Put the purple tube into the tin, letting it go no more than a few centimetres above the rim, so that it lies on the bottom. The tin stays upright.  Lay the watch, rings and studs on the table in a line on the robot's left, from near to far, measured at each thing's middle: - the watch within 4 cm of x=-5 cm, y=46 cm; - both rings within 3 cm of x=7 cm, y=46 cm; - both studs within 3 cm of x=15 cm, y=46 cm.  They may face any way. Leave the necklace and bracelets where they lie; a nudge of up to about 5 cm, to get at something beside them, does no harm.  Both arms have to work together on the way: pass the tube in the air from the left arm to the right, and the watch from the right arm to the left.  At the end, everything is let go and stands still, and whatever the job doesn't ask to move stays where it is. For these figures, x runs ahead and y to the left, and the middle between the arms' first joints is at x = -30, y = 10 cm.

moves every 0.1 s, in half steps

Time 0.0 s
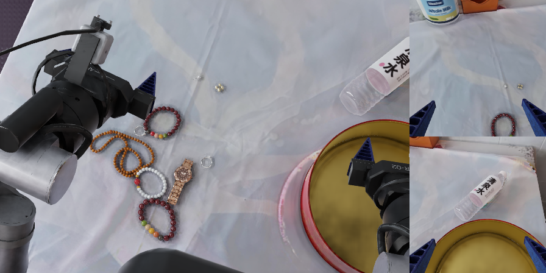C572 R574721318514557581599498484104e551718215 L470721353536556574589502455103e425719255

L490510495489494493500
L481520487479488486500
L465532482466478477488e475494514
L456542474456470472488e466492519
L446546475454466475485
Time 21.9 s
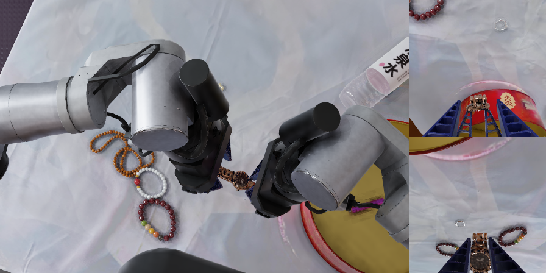C572 R518746307476597508468500405022e583681252 L508739311524597492531500595037e424680307

L499502498500502500460
L499502498500502500470
L499502498500500500478
L499502498500500500478
L499502498500500500478
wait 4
R501498502500500500526
R501498502500500500526
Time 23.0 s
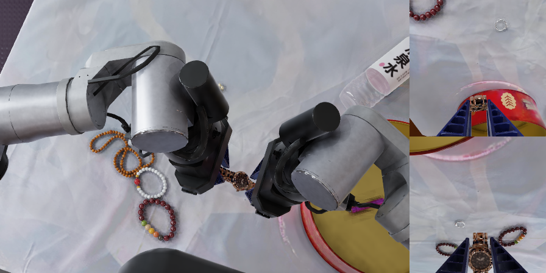C572 R518745307476597508468500405035e584681252 L507739311524597492532500595022e424680307

R506482498500500500522
R511468496
R536450493 L476502503499500498490
R557440486500498500500 L451508505499500496490
R578452482502496499500 L414516506498500494490
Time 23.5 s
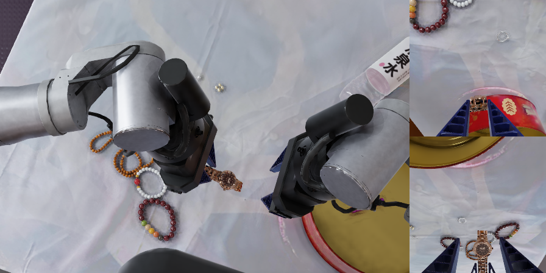C572 R527735305475597508469500405047e589676249 L500741312526596492532499595022e416680304

R590468478502494499500 L390518505497500490490
R599478473500494500500 L378522507495498491490
R597478476500496500500e537484444 L380522506496500493490e391488434
R595480474497498499500e530484449 L380522506498500492490e403482430
R591480476498496501500 L380522506497498490490
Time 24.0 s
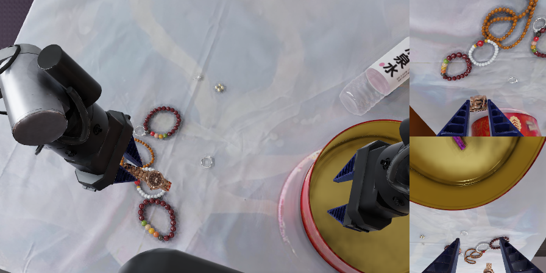C572 R550728298475597507476500403047e599670236 L470746313534594489533499594022e388676290

R568486483 L379524509496496493490
R544494488 L378524511496496493490
R519498494 L376524512498498492490
R510500497 L374524512498496492490
L378526511496496495490e475494455
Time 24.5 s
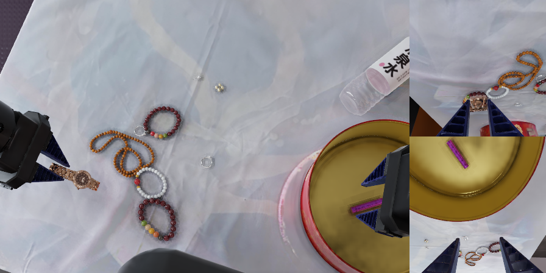C572 R558727297475597507476500403047e602667232 L438752315541590486533499594022e374667276

L380530512496496495490e487512464
L402542510496496495490
L418554511497496497490
L450552507
L469546508
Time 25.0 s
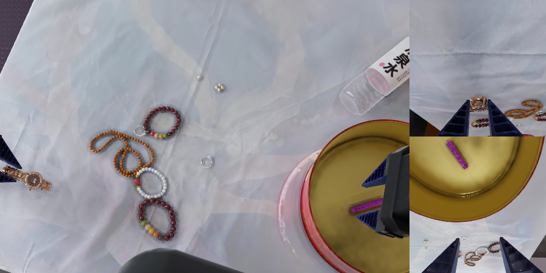C572 R558727296475597506476500403047e602667231 L418764317544589485532500595022e374673272

L485530507
Re502488499 L492520502
Re502488499 L499508503
hold
hold
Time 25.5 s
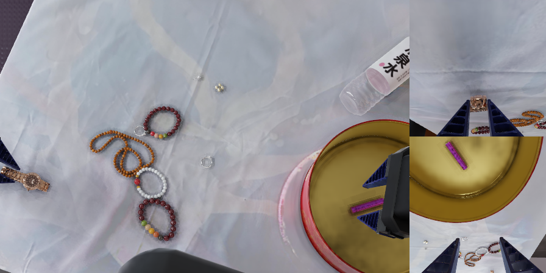C572 R558727296475597506476500403047e603666231 L416767318544589485532500595022e375676272

hold
L500500500501500497522
L500498500499500498522
L508478504504506501517
L518458509509512501500
L546464521523534505495
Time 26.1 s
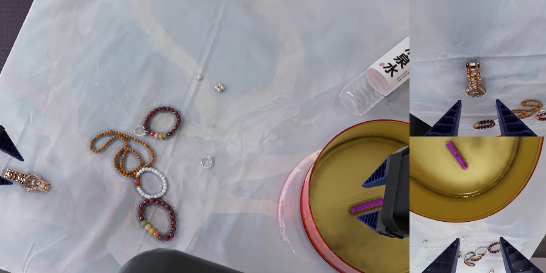C572 R558727296475597506476500403047e603666231 L419763319542590486540496592041e375673273

L570480530534552508495
L586486534536562508492
L584494534535564510495
L588496533531564511492
L587496531529564514494
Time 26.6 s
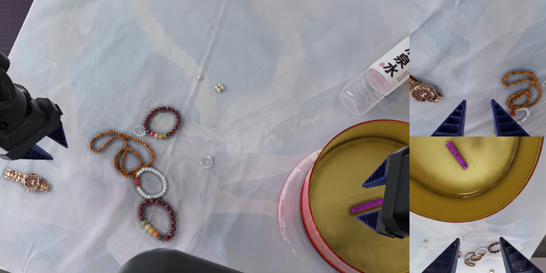C572 R558727296475597506476500403047e603666231 L438761328526596496583480553030e382676283

L586496534526564515492
L585496532524564516495
L584498534522564518492e578530553
L584498532521566519494e586528553
L581502531516562518493
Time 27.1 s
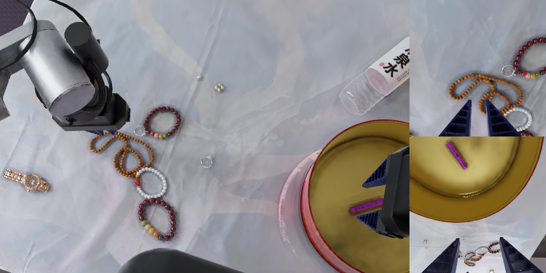C572 R558727296475597506476500403047e603666231 L460761337510599506599490493018e400683296

L573506532515560520495
L548518520509538514500
L524524511504518507500
L504518505501506504500
L503504501
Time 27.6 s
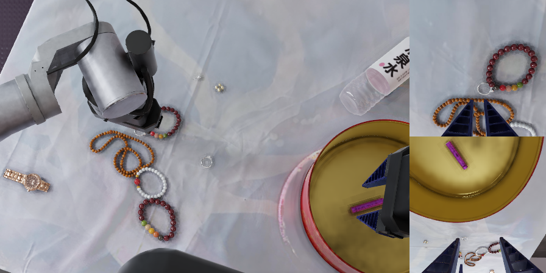C572 R558727296475597506476500403047e603666231 L468765340503599510595500468014e413685302

hold
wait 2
L501512502
L501520502
L499524498
L499520496
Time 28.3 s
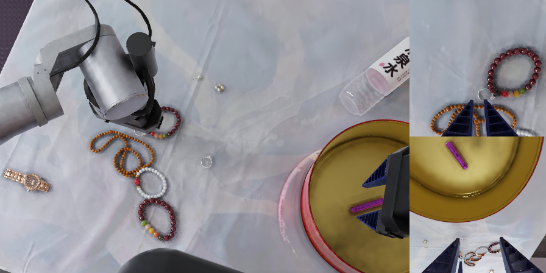C572 R558727296475597506476500403047e603666231 L468768341504599510595500468014e414686302

L499516496
L499514498
L497514499
L497516499
L499514498
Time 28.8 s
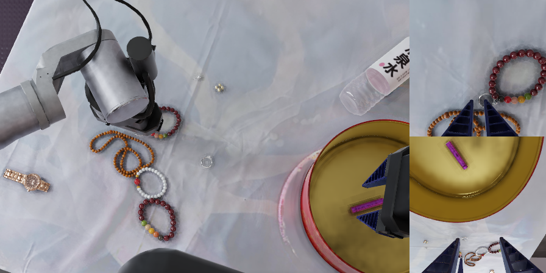C572 R558727296475597506476500403047e603666231 L468771341504599510595500468014e415687301

L499508498500500500485
L499504498500500500485
L501502496
L501502496
L499502496
L499502498
L499504498
L499502498
L499502498
L499502498
L499502498
L499502498
L499502498
L499502498
L492496500
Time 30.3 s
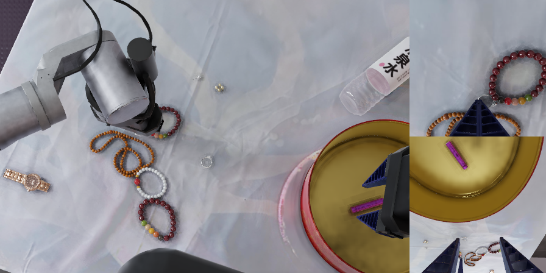C572 R558727296475597506476500403047e603666231 L468771341504599510595500468002e414687301

L484490503
L468476510
L456464514
L435462518500496500498
L420466519500492500498
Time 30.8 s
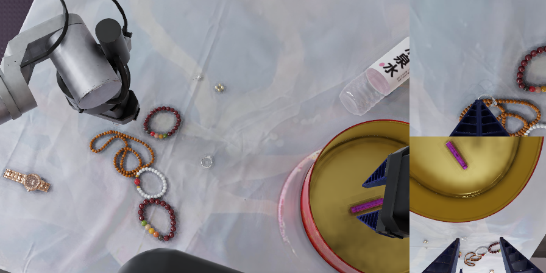C572 R558727296475597506476500403047e603666231 L456764344503599510595500470002e406682300

L399480519500486500498
L393492519500482500498
L396510516500480500499
L404522515500482500498e464504472
L437536507498488501499e485518480
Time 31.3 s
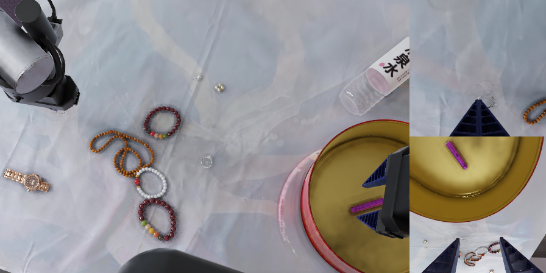C572 R558727296475597506476500403047e603666231 L432765349502599510599500483002e394678295

L470544503500492500499
L494534500
L495522497
L499510498
L499506498
